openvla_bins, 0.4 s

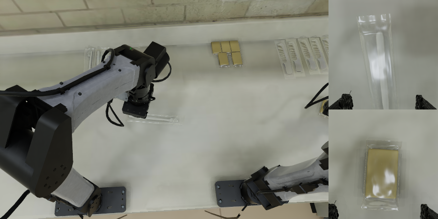R 536 -1 681, 24 -8 97, 89 41 -19, 62. L -80 -3 680, -11 36 93, 22 -90 37, 47. Camera 702, -2 -39 -92

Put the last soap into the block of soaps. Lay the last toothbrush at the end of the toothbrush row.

128 128 128 128 128 128 168 157 139 136 126 140 128 129
